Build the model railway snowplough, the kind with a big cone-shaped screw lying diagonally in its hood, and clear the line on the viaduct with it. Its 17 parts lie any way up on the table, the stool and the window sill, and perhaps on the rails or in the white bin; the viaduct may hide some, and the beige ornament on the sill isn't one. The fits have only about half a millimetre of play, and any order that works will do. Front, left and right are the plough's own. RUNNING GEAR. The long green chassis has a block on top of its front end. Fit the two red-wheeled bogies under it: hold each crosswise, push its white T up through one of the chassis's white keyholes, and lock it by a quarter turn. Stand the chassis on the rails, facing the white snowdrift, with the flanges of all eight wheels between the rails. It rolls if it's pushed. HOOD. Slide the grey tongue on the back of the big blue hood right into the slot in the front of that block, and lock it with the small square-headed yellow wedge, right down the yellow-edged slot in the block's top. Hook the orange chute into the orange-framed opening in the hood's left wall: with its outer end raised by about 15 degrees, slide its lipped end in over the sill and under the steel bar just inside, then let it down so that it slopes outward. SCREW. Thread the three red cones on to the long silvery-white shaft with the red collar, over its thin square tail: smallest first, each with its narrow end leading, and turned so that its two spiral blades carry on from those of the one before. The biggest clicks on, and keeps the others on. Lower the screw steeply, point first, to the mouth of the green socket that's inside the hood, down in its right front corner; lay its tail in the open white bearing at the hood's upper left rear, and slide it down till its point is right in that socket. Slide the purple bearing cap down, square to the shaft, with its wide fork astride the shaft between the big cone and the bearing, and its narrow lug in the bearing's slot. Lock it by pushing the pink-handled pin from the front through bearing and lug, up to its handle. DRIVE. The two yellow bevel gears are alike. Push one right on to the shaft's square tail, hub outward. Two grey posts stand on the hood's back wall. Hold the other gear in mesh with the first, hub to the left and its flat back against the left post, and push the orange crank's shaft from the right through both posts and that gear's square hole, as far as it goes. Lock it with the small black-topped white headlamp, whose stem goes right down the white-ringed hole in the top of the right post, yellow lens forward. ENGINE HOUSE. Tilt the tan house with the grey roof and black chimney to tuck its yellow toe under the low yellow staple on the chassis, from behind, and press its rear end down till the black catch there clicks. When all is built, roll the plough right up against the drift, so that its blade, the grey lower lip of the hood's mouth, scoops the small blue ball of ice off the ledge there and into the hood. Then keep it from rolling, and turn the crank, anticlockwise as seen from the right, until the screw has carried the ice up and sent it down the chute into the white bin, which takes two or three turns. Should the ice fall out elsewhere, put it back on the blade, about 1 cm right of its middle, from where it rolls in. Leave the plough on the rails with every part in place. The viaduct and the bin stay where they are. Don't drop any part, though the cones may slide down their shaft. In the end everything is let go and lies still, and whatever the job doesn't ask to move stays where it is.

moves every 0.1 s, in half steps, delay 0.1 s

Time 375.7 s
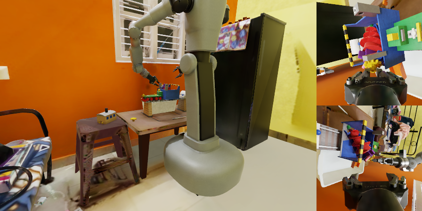C514 R540519658425552459464416460079e640409654 L506546633571557541443581484018e456434540

L505504496
L502502497
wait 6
L501502498500500500514
L501502498500500500513
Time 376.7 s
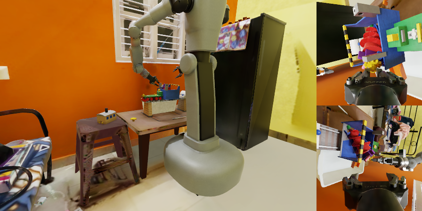C514 R540519658425552459464416460079e640409654 L506546633571557541443581484018e456433541

L501502498500500500511
hold
L498498503
hold
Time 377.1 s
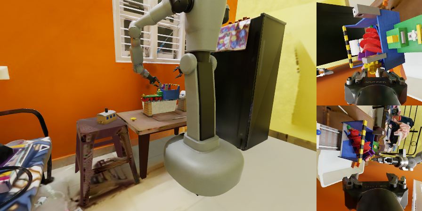C514 R540519658425552459464416460079e640409654 L506547632571557541443581484029e456433541

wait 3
L491492496
L483486490
L480484490
L484484488
L482482487
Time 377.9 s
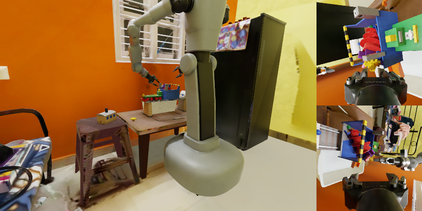C514 R540519658425552459464416460079e640409654 L503544631570557542443581484029e454430539

L480482486e490474497
L480482486e490472500
L482484487
L487492493
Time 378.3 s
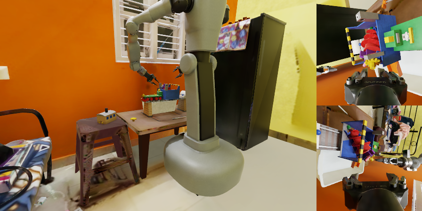C514 R540519658425552459464416460079e640409654 L499540628571557542443581485029e452426538

L498498496
hold
hold
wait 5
R516506474503502492460
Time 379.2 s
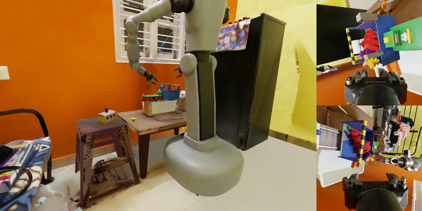C514 R540519658425552459464416460079e640408654 L498540628571557541443581484029e452425537

R532512449508504486460
R539508432506504485461
R525502451501502491480
R522504452503500490492
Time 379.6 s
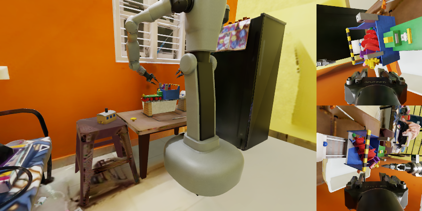C514 R546522650430561463455422457035e647403653 L498540628571557541443581484029e452425537

R532514449506504485500
R536514432506504485500
R523508455503502490500
R517512456503502490500
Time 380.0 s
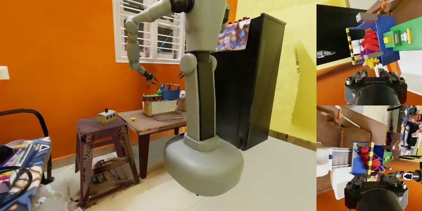C514 R552525640435569467446429455030e652400651 L498540628571557541443581484029e452425537

R523528455506504485500
R530534438503504482500
R523542443503504482500e500518500
R519550445501504481500e487526505
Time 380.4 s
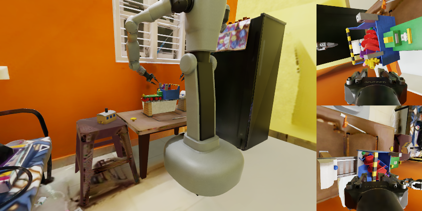C514 R556532632443578473437437454030e652400651 L498540628571557541443581484029e452425537

R514552446501504481500
R509554450503502482500
R508558451501504481500
R508560454501504481500
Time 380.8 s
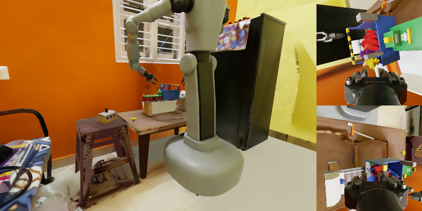C514 R560543623454585477427448455030e647406653 L498540628571557541443581484029e452425537

R505538469500502490500
R505540472501502488500
R509556470504504483500
R505560455503504482500e457554499
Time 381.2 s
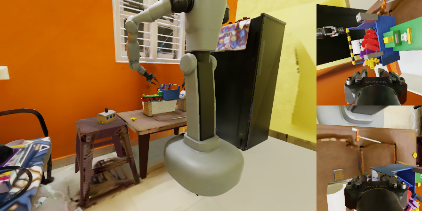C514 R561553617463590479421457456030e639412654 L498540628571557541443581484029e452425537

R506540470501504488500e476538495
R504540471500504490500
R509554470502504484500
R509562457501504481500
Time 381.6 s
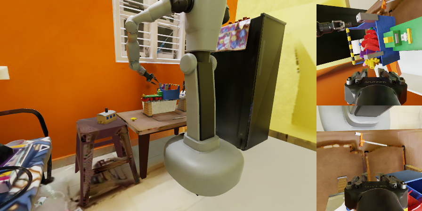C514 R563563610472594482416466458030e632421653 L498540628571557541443581484029e452425537

R503540472501502488500
R503542472501502488500
R508554471504506483500
R509562457503504482500
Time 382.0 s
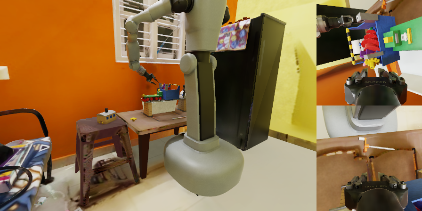C514 R565574605482597484411477460030e623429651 L498540628571557541443581484029e452425537

R505540472501502488500
R505542476501504488500
R508554471503506485500e470554469
R507560459503504482500
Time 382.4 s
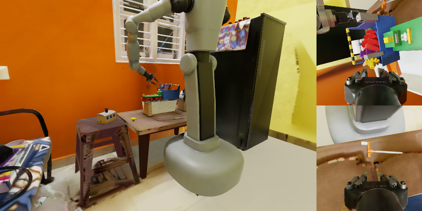C514 R566584599492599486408487463030e615438647 L498540628571557541443581484029e452425537

R505542472501504488500
R498534482501502491500
R506534485503504490500
R501530478501502491500e491536474
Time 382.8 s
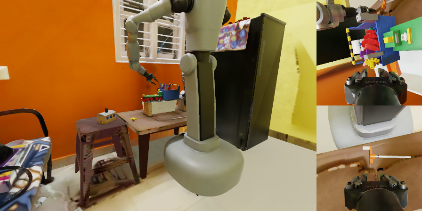C514 R568592593501599487407496465030e609447641 L498540628571557541443581484029e452425537

R504524483500502493500e501532478
R502520487501504496500
R503516490501502496500
R501514491
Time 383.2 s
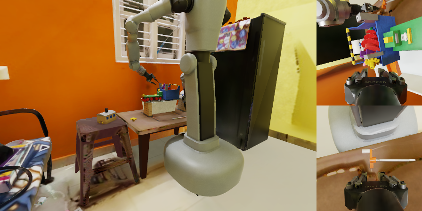C514 R569597590505599488406501466030e608453637 L498540628571557541443581484029e452425537

R500514493501502496500
R501514491
R500512490501502496500e510522483
R502508494e516520487
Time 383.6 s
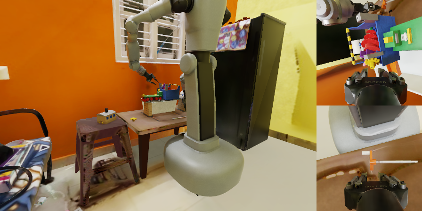C514 R569600588508599488406504466030e606455635 L498540628571557541443581484029e452425537

R502504494
R503502502
R503500502
hold
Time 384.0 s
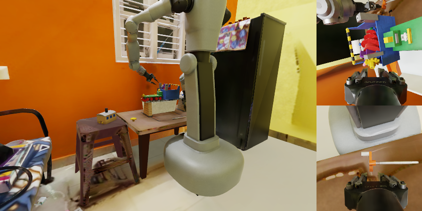C514 R569601588509599488406504467030e608457633 L498540628571557541443581484029e451425537

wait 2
L495498497498494496500e497500490
L482494487492478487500e490502469
L463492473486460478500e483502441
L453490459482452470500e481502423
L451488455480452469500e485500421
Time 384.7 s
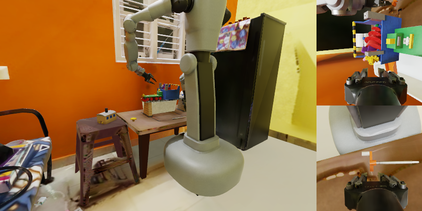C514 R569600588509599488406504467030e608457633 L492538625567552553459585468029e449425529

L458488463484460474500e489498433
L476490475491474481500e494498457
L494496491496490492500e499500484
hold
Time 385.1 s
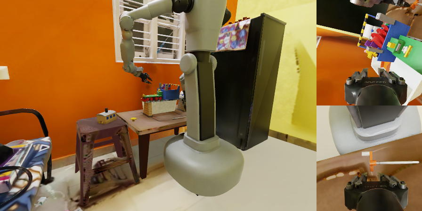C514 R569600588509599488406504467030e608457633 L484536618561547564483586453029e447425517

hold
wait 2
L503502495500498497500e500504497
L507506480497490488500e500508486
L510516458492478477500e503512468
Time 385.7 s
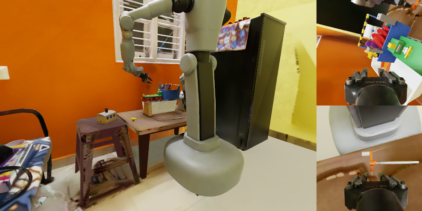C514 R569600588509599488406504467030e608457633 L485535618561546565486587452029e447425516

L509526435488466469500e504516453
L506532419485458462500e505516442
L498538403482452460500e506514436
L485544394478448462500e509508433
